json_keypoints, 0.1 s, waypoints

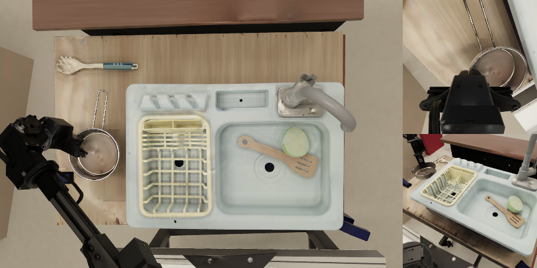R 324 276 83, -9 -17 -98, -55 -81 19, 7. Camera 347 -15 788, -3 7 -100, -5 -100 -7
{"arm": {"points": [335.3, 296.8, 200.6, 331.9, 287.3, 80.3, 316.8, 265.2, 85.5]}}

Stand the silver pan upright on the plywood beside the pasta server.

{"arm": {"points": [335.6, 318.3, 160.9, 329.7, 305.8, 41.2, 320.1, 288.7, 45.2]}}
